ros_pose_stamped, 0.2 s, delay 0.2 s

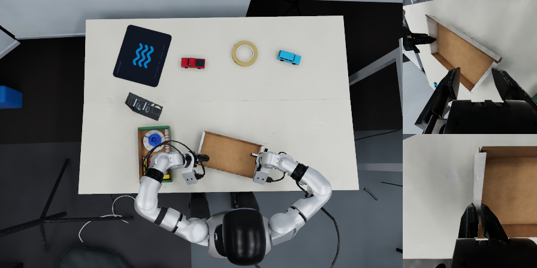R 225 -129 47, -3 4 -100, 29 96 3, 9. L 243 111 100, 0 -55 -83, -13 83 -55, 57. Camera 224 109 1222, 11 0 -99, -4 -100 0
right_pose: {position: {x: 0.2247, y: -0.1294, z: 0.0467}, orientation: {x: -0.144, y: -0.989, z: -0.016, w: 0.017}}
right_gripper: {position: 0.0088}
left_pose: {position: {x: 0.2427, y: 0.1112, z: 0.0999}, orientation: {x: 0.062, y: -0.955, z: 0.289, w: 0.016}}
left_gripper: {position: 0.0568}

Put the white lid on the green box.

right_pose: {position: {x: 0.2622, y: -0.1007, z: 0.0681}, orientation: {x: -0.207, y: -0.962, z: -0.165, w: 0.075}}
right_gripper: {position: 0.0000}
left_pose: {position: {x: 0.2152, y: 0.0989, z: 0.1166}, orientation: {x: 0.142, y: -0.887, z: 0.438, w: 0.029}}
left_gripper: {position: 0.0566}
